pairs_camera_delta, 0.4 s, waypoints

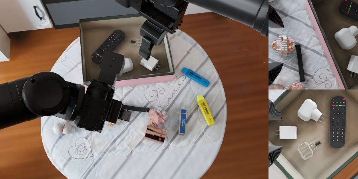R 51 -122 765, -7 33 94, 58 -75 31, 53. L -65 63 726, 7 15 99, 95 28 -11, 71. Camera 754, 0 -39 -92

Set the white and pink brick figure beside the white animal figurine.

R: position x=+0 y=+0 z=+0 rotation rx=-0.1 ry=+0.0 rz=-0.1 grip=+1 | L: position x=+1 y=+17 z=+45 rotation rx=+0.2 ry=-0.4 rz=-1.6 grip=+1
